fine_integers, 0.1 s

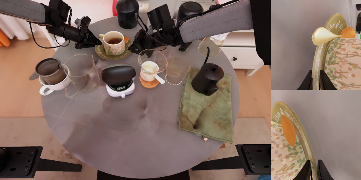R 447 29 21, 33 72 -61, -20 -58 -79, 10. L 480 179 23, 11 -83 -54, -14 -55 82, 9. Camera -32 19 460, 51 -1 -86, -1 -100 1
44742,2908,2109,-22035,4070,-2640,985,48013,17924,2255,21486,-855,1935,940

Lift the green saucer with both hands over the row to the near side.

44868,3071,3323,-21942,3929,-2670,0,47978,17851,2984,21648,-950,2058,0
